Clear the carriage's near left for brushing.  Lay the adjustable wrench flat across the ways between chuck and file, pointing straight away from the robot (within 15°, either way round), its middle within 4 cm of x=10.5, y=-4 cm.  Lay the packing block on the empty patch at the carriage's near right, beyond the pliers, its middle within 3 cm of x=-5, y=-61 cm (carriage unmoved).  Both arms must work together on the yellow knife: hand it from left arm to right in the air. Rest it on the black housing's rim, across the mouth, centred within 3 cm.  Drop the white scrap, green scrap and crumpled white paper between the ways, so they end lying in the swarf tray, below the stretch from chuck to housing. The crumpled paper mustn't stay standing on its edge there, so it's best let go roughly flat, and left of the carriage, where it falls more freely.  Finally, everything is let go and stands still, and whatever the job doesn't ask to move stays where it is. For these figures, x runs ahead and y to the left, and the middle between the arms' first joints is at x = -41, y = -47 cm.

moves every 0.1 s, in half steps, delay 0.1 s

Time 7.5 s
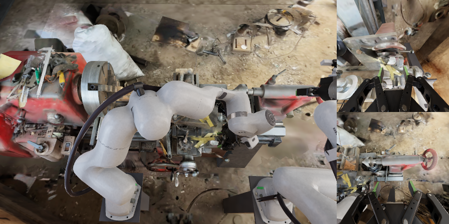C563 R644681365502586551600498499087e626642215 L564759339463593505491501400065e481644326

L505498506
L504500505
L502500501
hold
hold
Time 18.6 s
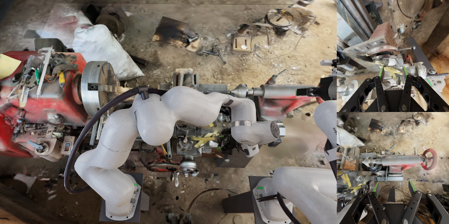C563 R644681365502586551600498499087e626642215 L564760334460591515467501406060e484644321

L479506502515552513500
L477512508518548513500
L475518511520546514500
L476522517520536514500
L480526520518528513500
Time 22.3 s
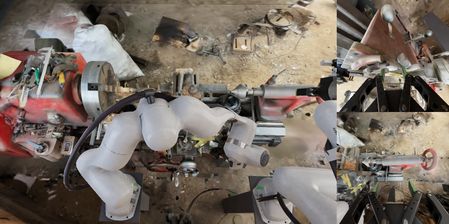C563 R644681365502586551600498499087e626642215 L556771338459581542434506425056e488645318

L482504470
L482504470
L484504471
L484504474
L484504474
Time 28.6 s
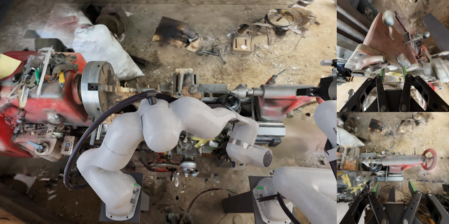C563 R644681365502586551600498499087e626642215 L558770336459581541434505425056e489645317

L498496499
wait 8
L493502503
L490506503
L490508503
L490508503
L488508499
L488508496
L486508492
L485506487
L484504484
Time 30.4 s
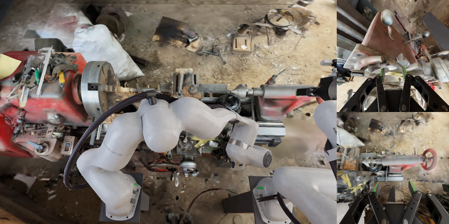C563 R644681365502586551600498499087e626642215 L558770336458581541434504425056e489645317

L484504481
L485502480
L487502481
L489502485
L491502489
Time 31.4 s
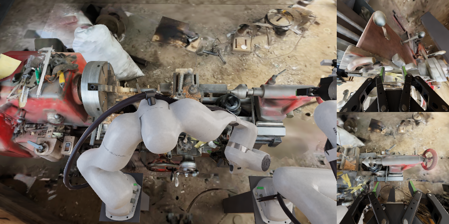C563 R644681365502586551600498499087e626642215 L555770332458581542434504425056e488644316

hold
hold
L499500504
L499502504
hold
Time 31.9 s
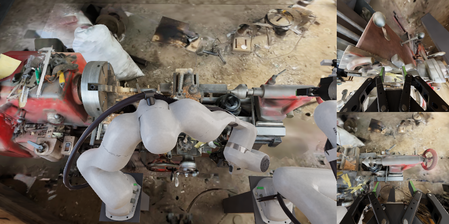C563 R644681365502586551600498499087e626642215 L555770332459581542434505425056e488643316

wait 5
L503502500
L505502496
L505502493
L507502490
L508502489
L508504486
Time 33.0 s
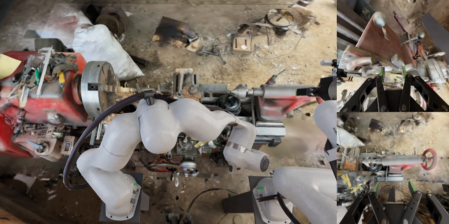C563 R644681365502586551600498499087e626642215 L555770332459581541434505425056e488643316

L509504484
L508504486
L507504490
L505504493
L503504495
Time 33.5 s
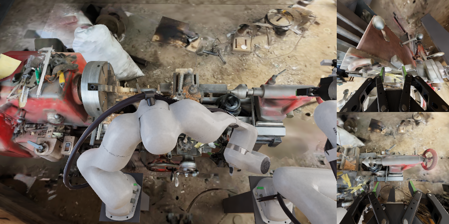C563 R644681365502586551600498499087e626642215 L556770330460581542433505426056e488643315

L503504495
L503504495
L503504495
L504504498
L503504500
L503504500
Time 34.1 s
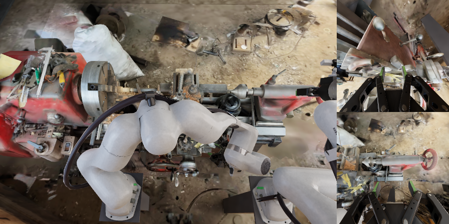C563 R644681365502586551600498499087e626642215 L556770329460581542433506426056e489643315

L502504501
L503504502
L503502502
hold
hold
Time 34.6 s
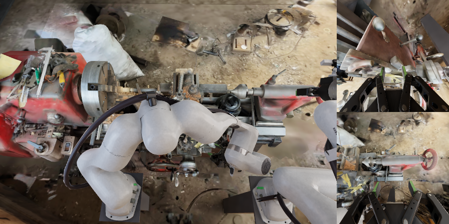C563 R644681365502586551600498499087e626642215 L556771330459581542434505425056e489644315

hold
hold
hold
L502482501495506497500
L503464502491510491500
L511450505481518482491
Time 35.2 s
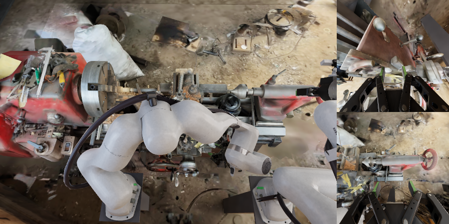C563 R644681365502586551600498499087e626642215 L557771330459581542434505425056e488643316

L511438508473524473491
L501436513473526473489
L488440516476526475500
L477458511484520484500
L474474501491514491500
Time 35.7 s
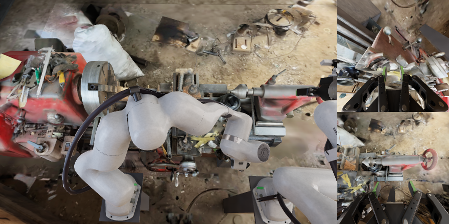C563 R644681365502586551600498499087e626642215 L563763332476592532427505431044e480637317

L476486493498510496500
L481492489500508497500
L483492490500508497500
L485490494500506497500
L486488500
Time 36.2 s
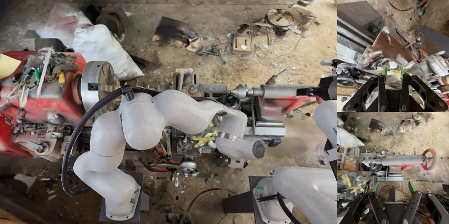C563 R644681365502586551600498499087e626642215 L561762331479593530425505434044e476634316

L488486503
L492490504
L496496502
hold
L502504497
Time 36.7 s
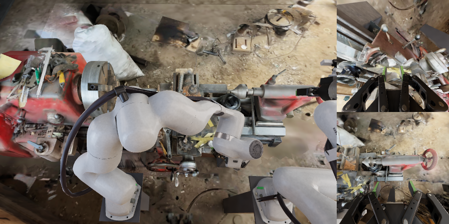C563 R644681365502586551600498499087e626642215 L559760332480593532424506435044e474631314

L505504496
L504504498
L506504499
L506504499
L506504499
L506504499
L506504499
L506514502507492505500
L507522505515484510500
L506532509524476517500
L511540513531470522500
L516536512527476517500
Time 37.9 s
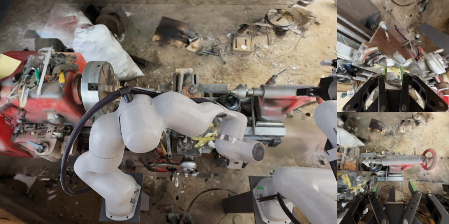C563 R644681365502586551600498499087e626642215 L558762331473590534428505431044e477633314

L517538514523480512500
L515532520520482510500
L507526527520484510500
L507520527520488507500
L507520525517492504500
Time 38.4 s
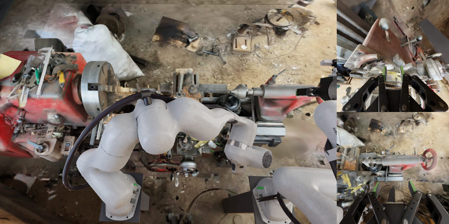C563 R644681365502586551600498499087e626642215 L558768331461584538436505424044e487641315

L505518521515494503500
L503516520513496502500
L503510520513498499500
L504506518513498499500
L503506517513498499500
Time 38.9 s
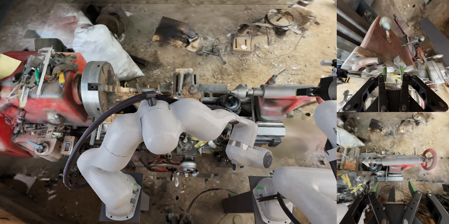C563 R644681365502586551600498499087e626642215 L558770332459583538437505422044e489644316

L503506517513498499500
L504506515512498501500
L504506515512498501500
L502506511510498500500
L503506507507500500500
L502506504
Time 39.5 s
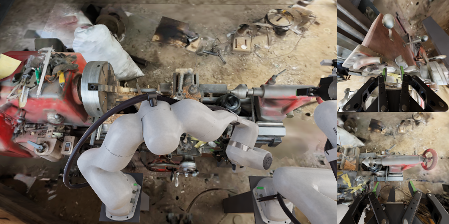C563 R644681365502586551600498499087e626642215 L558770334459581542438509422044e490645315

L500506503
L502504501
L502504501
L502504501
L500504500
L500504500
L500504500
L500504500
L500504500
L500504500
L500504497497506500500
L498504496496512502500
L493502493493522503500
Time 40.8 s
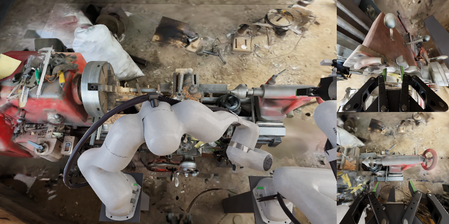C563 R644681365502586551600498499087e626642215 L559770335459580544437510423044e490645315

L488502489492530504500
L483502486492536504500
L478502482490538503500
L475502477489540502500
L471502475488540503500
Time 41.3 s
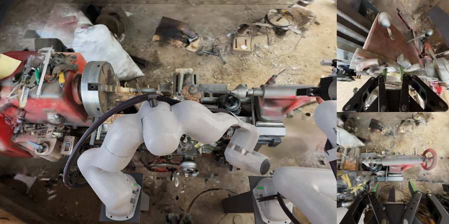C563 R644681365502586551600498499087e626642215 L559770336463579549426507433044e489644315

L467502471488540503500
L463504469489540505500
L460504469489538505500
L459504468491536506500
L460504469491526506500
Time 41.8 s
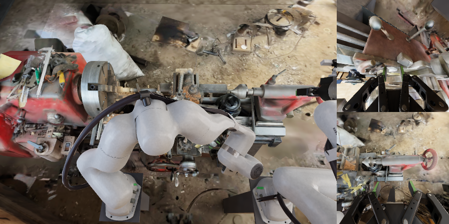C563 R644681365502586551600498499087e626642215 L558770335475580554412505452045e486639314

L461504472492518504500
L463504476492510504500
L465504480492508504500
L467504481492506504500
L467504481493506503500
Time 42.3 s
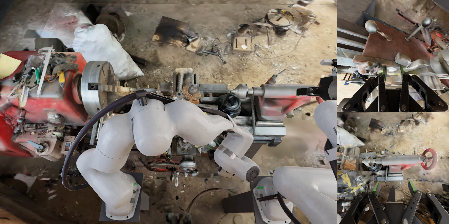C563 R644681365502586551600498499087e626642215 L558770334477580555410504457045e484638313

L467504481495504504500
L467504481495504504500
L467504481495504504500
L467504481495504504500
L467504481495504504500
L467504481495504504500
L467504481495504504500
L483504490495504504500
L500504497495504504500
L501502498495504504500
L504502498495504504500
L502500497495504504500
L501496496495504504500
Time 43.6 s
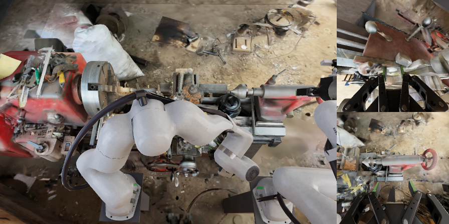C563 R644681365502586551600498499087e626642215 L558770334477581555409503458045e484638313

L502488494495502504500
L500480493
L501474491491492499500
L501468488483482496500
L501460488480470490500
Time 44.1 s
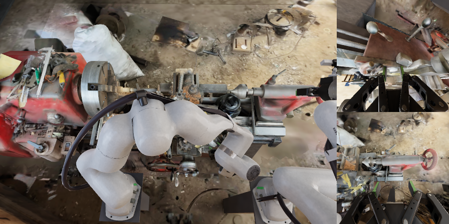C563 R644681365502586551600498499087e626642215 L559770334477581553410503457045e484638314

L500452490475462487500
L499446492476458483500
L497440490477458481500
L495440489483462483500
L492442487489468485500
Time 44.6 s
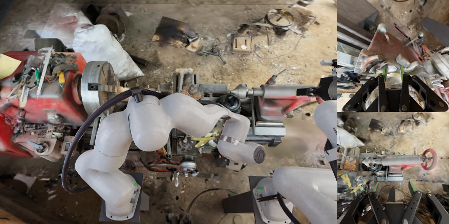C563 R644681365502586551600498499087e626642215 L560767333474590534423501436045e481637316

L490452486495478489500
L489460485497486493500
L486466485501492496500
L486468485
L485468487
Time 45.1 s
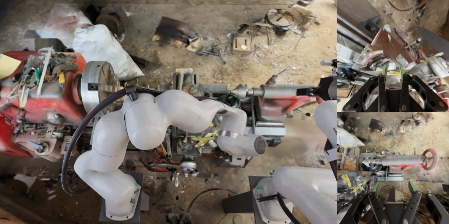C563 R644681365502586551600498499087e626642215 L561764333475593527430502429045e478635317

L484468488
L484470491
L486474500
L490480503
L495488504
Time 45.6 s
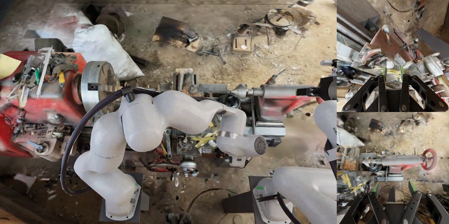C563 R644681365502586551600498499087e626642215 L560762331475593527431502427045e477633315

L500496503
hold
L506506499
L506506499
L506506499
L506506499
L506506499
L506506499
L506506499
L506506499
L506504499
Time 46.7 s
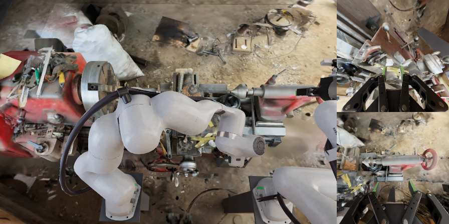C563 R644681365502586551600498499087e626642215 L559760332476593528431504428045e475632313

L504502501
L506500502
L505498503
L503498502
hold
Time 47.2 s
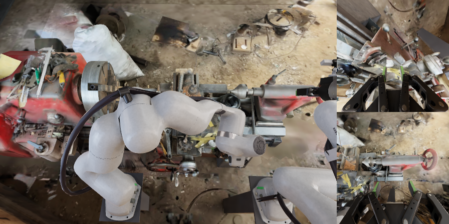C563 R644681365502586551600498499087e626642215 L559761331476593527431503427045e476632314

hold
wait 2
L498502503504514505491
L495506507506526509491
L495508511511542515480
L493510513514550518488
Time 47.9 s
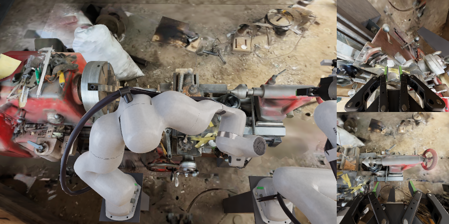C563 R644681365502586551600498499087e626642215 L560761332476593529428503431035e476632314

L491512513517556517478
L490514515517556517489
L484516518520558517481
L486516520521558515491
L488522521519548511491
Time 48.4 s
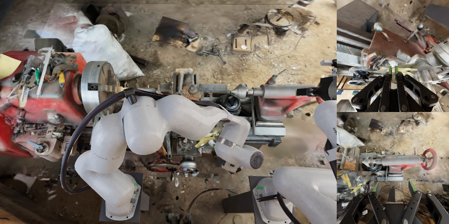C563 R644681365502586551600498499087e626642215 L560764334479587545410501457008e478633313

L488526521516540509500
L489524519511528505500
L490522517507520505500
L493520517503514502497
L494518515503512502497
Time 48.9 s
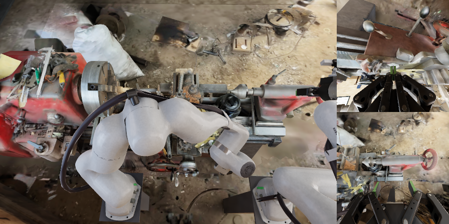C563 R644681365502586551600498499087e626642215 L558768337484582555404500472003e480634313

L495512511502510501498
L495506507502510501500
L498502499502516501500
L501502496502520501500
L499504492502526501500
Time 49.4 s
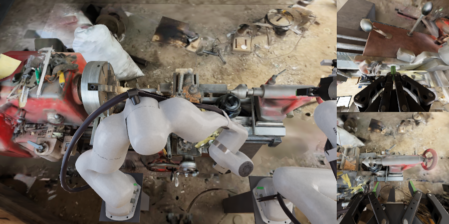C563 R644681365502586551600498499087e626642215 L558769339486582556403500475001e480635313

L497504488500530500500
L494504481500534500500
L491504479500536500500
L486504478499538502500
L485502477499538502500
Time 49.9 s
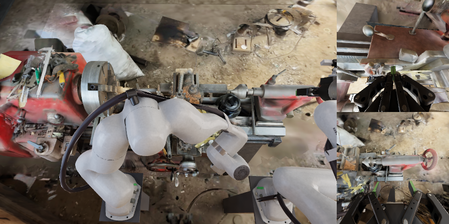C563 R644681365502586551600498499087e626642215 L561769337495581558400501491001e479634312

L481502482499528502500
L477502488499520502500
L476502493498514503500
L476500495498510503500
L477500498498510503500
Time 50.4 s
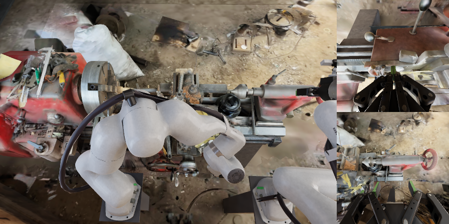C563 R644681365502586551600498499087e626642215 L562770335500581558400501499001e478632311

L477500498499508502500
L477500498499506502500
L480500500
L486500502
L495498507
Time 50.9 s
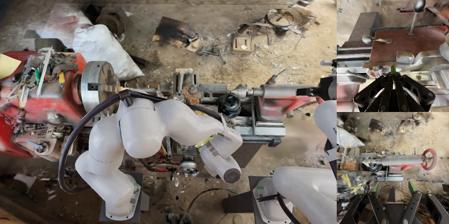C563 R644681365502586551600498499087e626642215 L558770334502582557400500503001e476631310

L503494510
L506494509
L507494510
L507494510
L507494510
L507494510
L507494510
L506496509
L505496506
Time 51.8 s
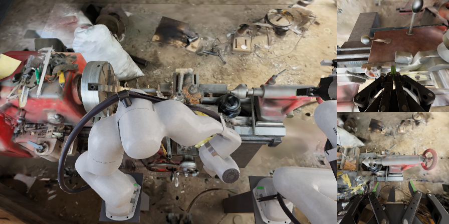C563 R644681365502586551600498499087e626642215 L558770334502582557400500503001e476630310

L506498502
L506500495
L508500489
L507500487
L507500487
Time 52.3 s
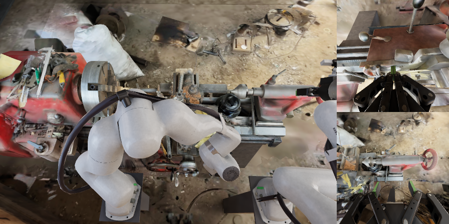C563 R644681365502586551600498499087e626642215 L558769336501582558400500502001e476630310

L504502491
L503502495
hold
hold
hold
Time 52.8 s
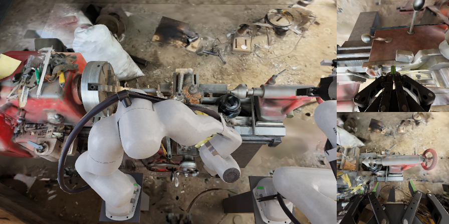C563 R644681365502586551600498499087e626642215 L559769335502582558400500503001e476630310

L498504499
L498504499
L500504497
L499502502
L498500506
L498490506
L499480504
L499478504497486500514
L499478502494474501506
L500478503491462499509
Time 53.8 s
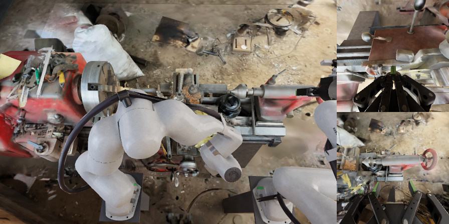C563 R644681365502586551600498499087e626642215 L559768335498582557400500497014e476630310

L504480501490454497500
L506484499488450496508
L510490497486446495505
L511496495487444493509
L511498495489442492500
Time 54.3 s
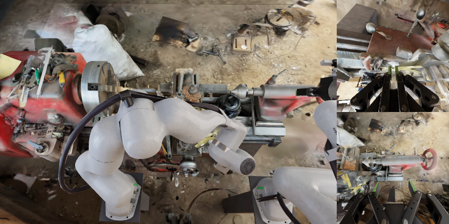C563 R644681365502586551600498499087e626642215 L559764336485585550404500471015e477631310

L511498495490442490508
L512496497490440490500
L512494497491440489508
L513492499491440489505
L512494501493448490506
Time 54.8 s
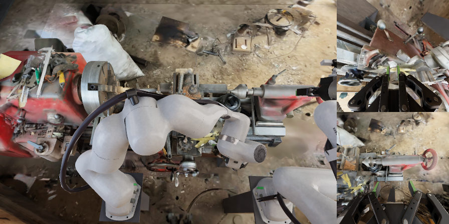C563 R644681365502586551600498499087e626642215 L560763335474589536420501440026e480634313

L510494503494454491500
L508498503497468493500
L503500502499480494500
L502500501500488497500
L500500500500490497500
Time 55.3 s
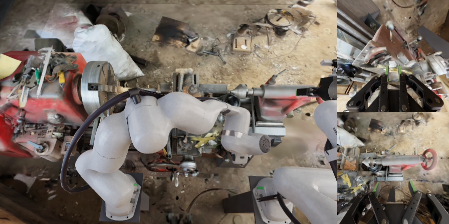C563 R644681365502586551600498499087e626642215 L561762335470591528433502425030e481636315

L502498501500492497500
L500498503500492497500
L500498503500494497500
hold
hold
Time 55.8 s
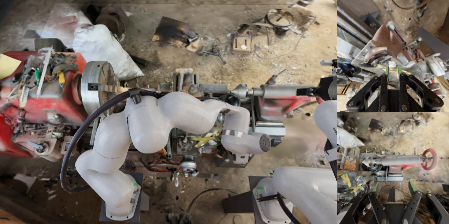C563 R644681365502586551600498499087e626642215 L561762335470592527436502423030e481636315

hold
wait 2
L502500501493498490500
L503502502487494481500
L503502507479490470500
L494500508477490467500
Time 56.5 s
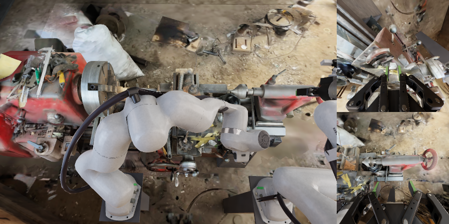C563 R644681365502586551600498499087e626642215 L564763335476595520440502420030e478635316

L485496507476490465506
L482494504477492464506
L480496500482496467506
L477502498487498471500
L476500493493502483500
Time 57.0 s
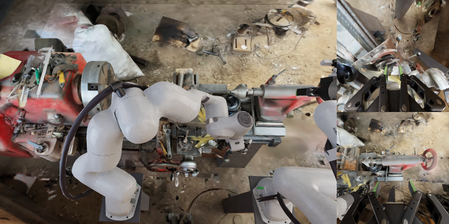C563 R644681365502586551600498499087e626642215 L566765338496600504449502414036e471633321

L477504488497504490500
L479504488501508496500
L484504488501508498500
L484500491503508500500
L486498495503508500500
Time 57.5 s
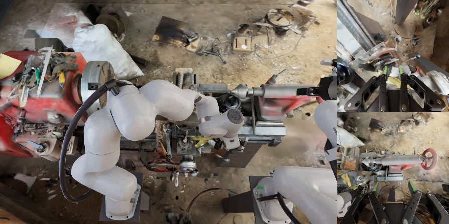C563 R644681365502586551600498499087e626642215 L565767337502600500451502413036e468632322

L488496496503508500500
L488496496503508500500
L488496496503508500500
L488496496503508500500
L487496498503506500500
L488494499
L490494503
